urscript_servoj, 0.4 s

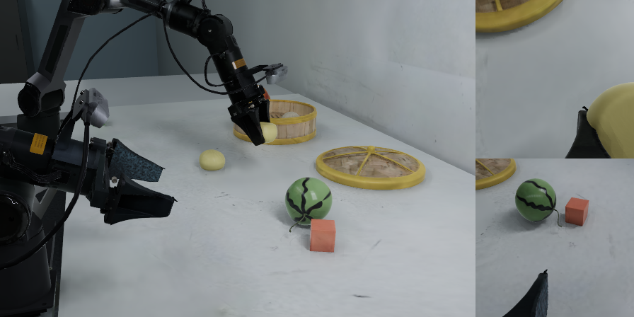R joints 2 0 1 -5 24 8, 175 -305 126, 93 -2 -37, -3 -100 -3, 100. L joints -35 121 -99 -3 45 6, 426 -11 88, 34 -28 -90, -63 -78 0, 44. Camera 106 -856 356, 29 90 -33, 95 -30 0
servoj([0.0303, 0.0079, 0.0204, -0.0942, 0.4200, 0.1314]) # right
rq_move(0) # right
servoj([-0.6093, 2.1116, -1.7293, -0.0557, 0.7849, 0.0972]) # left
rq_move(141) # left

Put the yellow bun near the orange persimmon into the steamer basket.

servoj([-0.5301, 2.0777, -1.7048, -0.0608, 0.7759, 0.1055]) # left
rq_move(255) # left
